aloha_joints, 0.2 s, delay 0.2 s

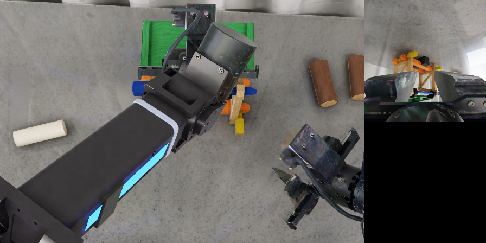R joints 0 104 39 8 -37 -41, 358 -154 124, 45 57 -69, -78 62 1, 31. L joints -34 133 99 -18 -24 -25, 514 -15 172, 69 1 -73, 0 100 2, 14. Camera 163 2 834, 35 1 -94, 2 -100 0
[-0.595, 2.325, 1.721, -0.322, -0.416, -0.436, 0.16, -0.003, 1.809, 0.685, 0.139, -0.640, -0.714, 0.37]

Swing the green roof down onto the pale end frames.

[-0.610, 2.289, 1.611, -0.173, -0.459, -0.415, 0.00, -0.003, 1.809, 0.685, 0.139, -0.640, -0.714, 0.38]
